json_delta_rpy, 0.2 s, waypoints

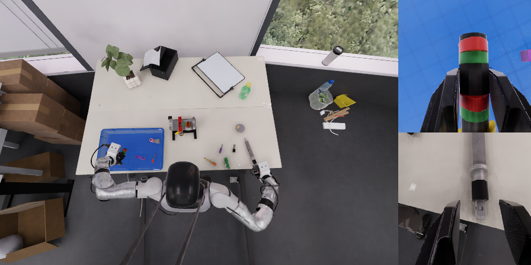R 144 -383 52, 67 13 -73, 30 -95 10, 36. L 187 392 49, 42 -15 -89, -34 -94 0, 25. Camera 19 -43 1053, 30 0 -95, 3 -100 1

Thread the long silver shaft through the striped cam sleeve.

{"right": {"position": {"x": -4.6, "y": -2.8, "z": -1.8}, "rotation": {"roll": 0.0, "pitch": 1.3, "yaw": -0.6}}, "left": {"position": {"x": 0.0, "y": 0.1, "z": 0.1}, "rotation": {"roll": 0.1, "pitch": 0.0, "yaw": 0.1}, "grip": 0.13}}
